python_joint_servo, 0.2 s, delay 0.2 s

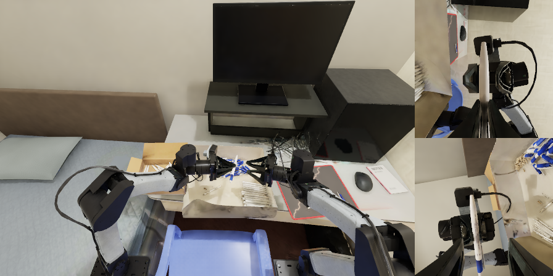R joints 7 73 35 17 -58 80, 306 -151 201, 39 90 -19, -19 -12 -97, 47. L joints -40 106 60 40 45 -90, 306 -79 208, 9 -99 -8, 8 -7 99, 9. Camera -105 -14 791, 70 4 -72, 3 -100 -3
right.servo_j([0.120, 1.279, 0.615, 0.301, -1.019, 1.389])
right.gripper.move(0.047)
left.servo_j([-0.698, 1.853, 1.045, 0.699, 0.781, -1.567])
left.gripper.move(0.009)

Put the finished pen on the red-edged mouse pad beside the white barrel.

right.servo_j([0.120, 1.255, 0.606, 0.370, -1.005, 1.398])
right.gripper.move(0.048)
left.gripper.move(0.004)
